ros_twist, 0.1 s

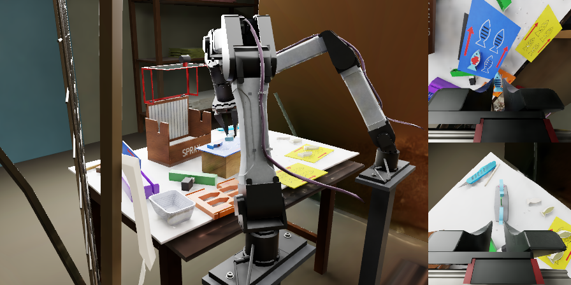R 475 -226 102, 54 -62 -57, -77 -64 -3, 28. L 306 60 150, 4 -35 -94, -85 -50 16, 20. Camera -345 777 427, 68 -67 -31, -71 -71 -1

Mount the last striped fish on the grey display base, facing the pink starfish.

right_twist: {linear: {x: -0.111, y: 0.196, z: 0.142}, angular: {x: -0.31, y: 0.15, z: 0.83}}
right_gripper: {position: 0.028}
left_twist: {linear: {x: -0.031, y: 0.015, z: 0.030}, angular: {x: -0.04, y: 0.54, z: 1.12}}
left_gripper: {position: 0.009}
